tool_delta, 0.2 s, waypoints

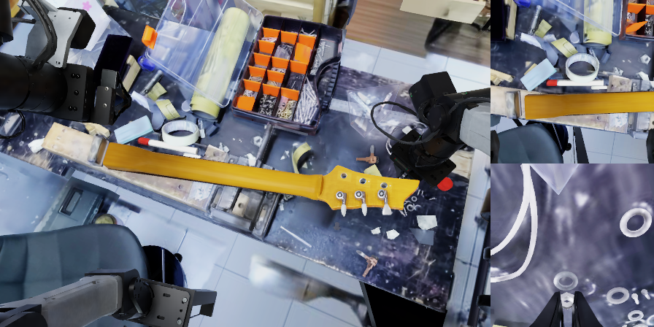R 260 708 228, -9 99 -6, 64 1 -77, 10. L -262 408 267, 11 89 43, 97 -1 -23, 98. Camera 721, -9 93 35, 100 10 0

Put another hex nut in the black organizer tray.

R500499485500500500491 L500500500500500500501
